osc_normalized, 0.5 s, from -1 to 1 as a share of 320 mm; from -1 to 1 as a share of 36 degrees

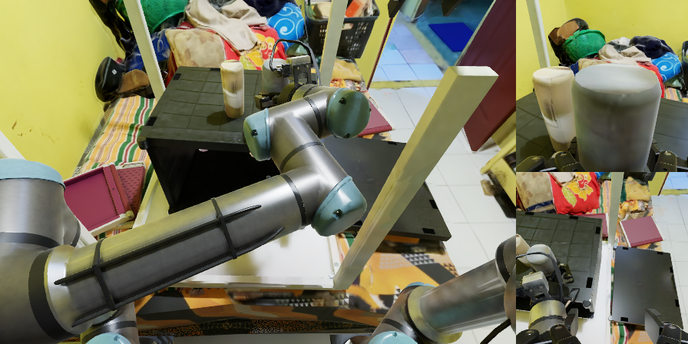R 389 -240 751, 45 -1 -89, 2 -100 2, 73. L 553 -56 484, 82 31 -48, 34 -94 -3, 67. Camera -27 -7 907, 62 -1 -79, -1 -100 1

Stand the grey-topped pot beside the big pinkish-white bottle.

[0.000, 0.000, 0.000, 0.000, 0.000, 0.000, -0.66, -0.039, 0.003, 0.006, -0.008, -0.011, -0.027, 0.38]
